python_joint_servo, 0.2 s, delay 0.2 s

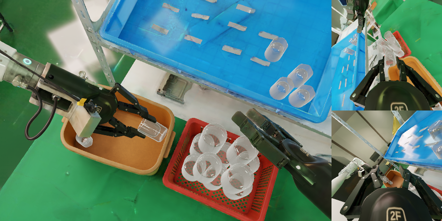R joints 79 -25 -56 81 -16 -49 40, 489 -78 380, 48 87 -11, 57 -41 -71, 69. L joints -122 38 95 -47 32 87 45, 427 109 287, 10 -82 -56, -77 29 -56, 40. Camera 248 -7 886, 36 13 -92, 35 -94 0
right.servo_j([1.372, -0.439, -0.985, 1.414, -0.276, -0.847, 0.691])
right.gripper.move(0.069)
left.servo_j([-2.138, 0.663, 1.654, -0.814, 0.552, 1.518, 0.780])
left.gripper.move(0.040)

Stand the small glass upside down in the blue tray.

right.servo_j([0.961, -0.549, -0.831, 1.344, -0.034, -0.988, 0.322])
right.gripper.move(0.070)
left.servo_j([-1.940, 0.653, 1.572, -0.802, 0.366, 1.516, 0.880])
left.gripper.move(0.000)
